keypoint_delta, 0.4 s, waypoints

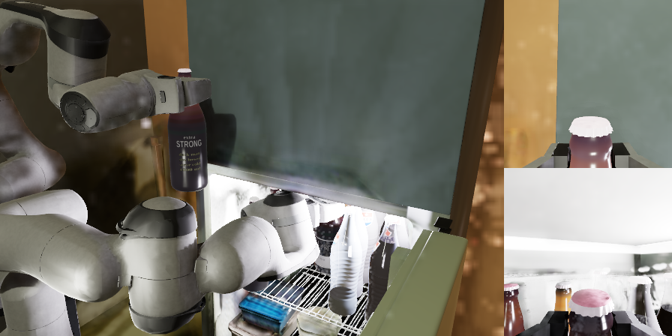R 221 418 1067, 84 -7 54, 54 0 -84, 32. L -148 90 896, 48 -8 87, 88 0 -48, 29. Camera 684, 0 31 95, 100 0 0

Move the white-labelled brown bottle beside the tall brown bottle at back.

R516505516521501468486501522 L500500500475500514526500486
